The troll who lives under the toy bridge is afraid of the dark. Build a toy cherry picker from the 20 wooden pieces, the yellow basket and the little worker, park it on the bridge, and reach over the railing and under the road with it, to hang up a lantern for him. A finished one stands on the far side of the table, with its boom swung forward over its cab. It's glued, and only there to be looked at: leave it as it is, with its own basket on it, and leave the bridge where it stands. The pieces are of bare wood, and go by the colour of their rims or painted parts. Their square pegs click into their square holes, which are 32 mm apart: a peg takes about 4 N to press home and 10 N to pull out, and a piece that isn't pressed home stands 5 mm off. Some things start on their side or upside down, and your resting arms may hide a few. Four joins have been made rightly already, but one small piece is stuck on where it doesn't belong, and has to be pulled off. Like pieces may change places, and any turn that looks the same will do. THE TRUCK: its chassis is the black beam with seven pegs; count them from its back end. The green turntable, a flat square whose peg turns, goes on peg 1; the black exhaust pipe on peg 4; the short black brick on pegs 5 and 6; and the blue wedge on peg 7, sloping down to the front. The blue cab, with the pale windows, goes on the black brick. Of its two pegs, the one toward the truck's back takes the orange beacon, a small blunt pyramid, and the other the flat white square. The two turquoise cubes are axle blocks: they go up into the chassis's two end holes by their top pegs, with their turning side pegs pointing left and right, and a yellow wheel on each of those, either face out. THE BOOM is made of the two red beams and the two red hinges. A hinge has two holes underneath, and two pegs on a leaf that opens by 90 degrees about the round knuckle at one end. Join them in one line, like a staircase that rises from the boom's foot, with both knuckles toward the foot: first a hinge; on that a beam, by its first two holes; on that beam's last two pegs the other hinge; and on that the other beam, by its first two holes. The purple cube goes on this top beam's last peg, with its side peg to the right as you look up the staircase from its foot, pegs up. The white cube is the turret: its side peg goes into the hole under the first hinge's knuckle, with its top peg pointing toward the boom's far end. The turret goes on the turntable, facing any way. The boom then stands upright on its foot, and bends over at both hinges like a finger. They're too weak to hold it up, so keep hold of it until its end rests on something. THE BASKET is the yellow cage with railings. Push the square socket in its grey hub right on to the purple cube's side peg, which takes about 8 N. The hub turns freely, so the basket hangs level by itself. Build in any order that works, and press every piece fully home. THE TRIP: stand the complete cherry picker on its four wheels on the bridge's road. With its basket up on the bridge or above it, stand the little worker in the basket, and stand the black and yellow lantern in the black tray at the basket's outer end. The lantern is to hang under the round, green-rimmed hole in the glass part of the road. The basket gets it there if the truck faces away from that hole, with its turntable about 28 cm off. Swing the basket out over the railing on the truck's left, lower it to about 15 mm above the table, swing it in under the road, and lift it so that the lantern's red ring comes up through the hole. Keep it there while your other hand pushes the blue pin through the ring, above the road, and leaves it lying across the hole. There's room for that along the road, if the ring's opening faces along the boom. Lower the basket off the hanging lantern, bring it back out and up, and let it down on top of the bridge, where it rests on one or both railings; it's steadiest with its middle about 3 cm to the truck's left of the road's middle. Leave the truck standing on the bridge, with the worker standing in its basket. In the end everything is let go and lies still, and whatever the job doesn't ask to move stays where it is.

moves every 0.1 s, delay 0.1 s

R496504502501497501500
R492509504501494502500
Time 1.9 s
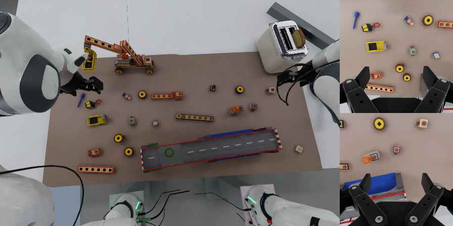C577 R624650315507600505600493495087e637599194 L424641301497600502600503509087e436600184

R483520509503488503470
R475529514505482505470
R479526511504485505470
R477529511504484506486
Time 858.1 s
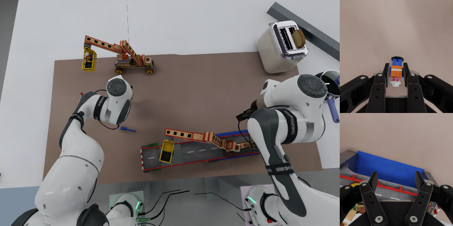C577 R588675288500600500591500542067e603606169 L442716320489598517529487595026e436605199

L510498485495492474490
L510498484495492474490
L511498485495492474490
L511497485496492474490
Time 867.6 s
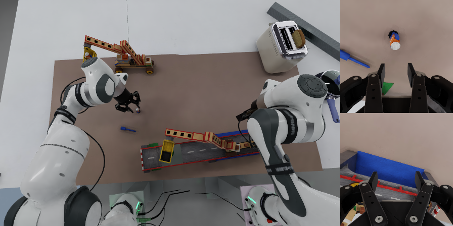C577 R588675288500600500591500542067e603606169 L455709303530591471584489552041e429611208

L494506508506527511500
L494506509506526511500
L494506510507526511500
L494509510506522509500
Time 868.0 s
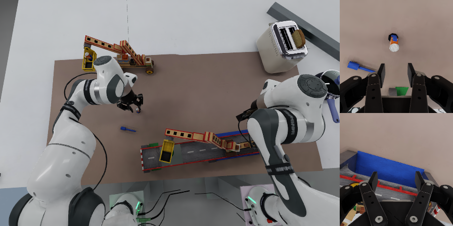C577 R588675288500600500591500542067e603606169 L455710303515594470596493528041e431611209

L494511511506517508500
L493513511505513507500
L493513510505509506500
L494515509504506506500
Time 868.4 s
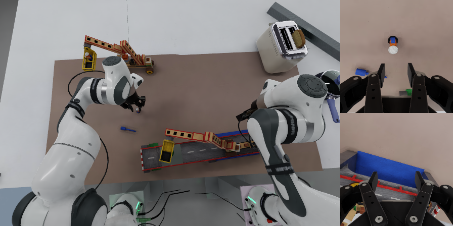C577 R588675288500600500591500542067e603606169 L456711303507596471599496512041e433611209

L494515509504504505500
L494516509504504505500
L494513509503503505500
L494510509503503505500
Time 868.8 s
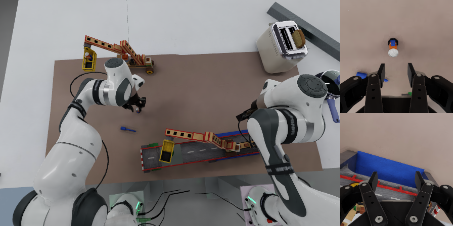C577 R588675288500600500591500542067e603606169 L456713303506596472600497509041e433611209

L494508510503502505500
L494507510503502505500
L495506510503502505500
L495506510503502505500
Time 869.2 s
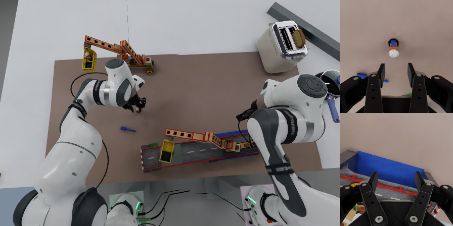C577 R588675288500600500591500542067e603606169 L455714303505596472600497508041e433611209

L497506508503501504500
L498504506502500502500
L499502503
L498500501
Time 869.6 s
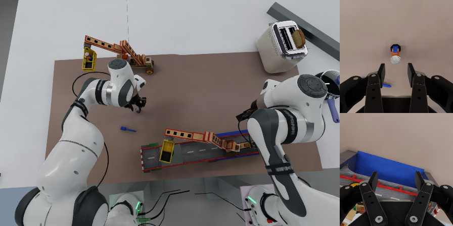C577 R588675288500600500591500542067e603606169 L454716305502597474600500506041e433611210

hold
hold
hold
hold
